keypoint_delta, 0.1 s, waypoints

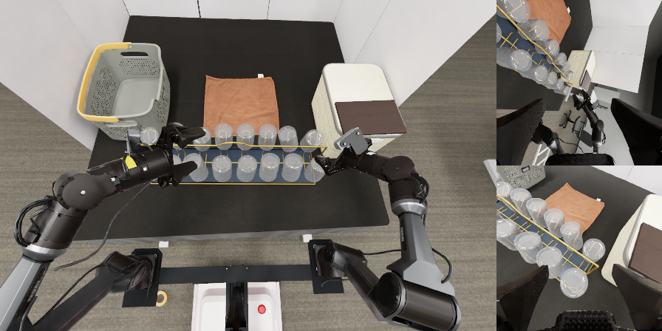R 282 599 319, -35 70 62, 82 -10 57, 97. L -102 452 234, 70 44 57, 28 -89 35, 97. Camera 850, 4 92 40, 100 -4 0

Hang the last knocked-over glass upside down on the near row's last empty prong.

R499415492503450573539452524 L500499501502498502500505496
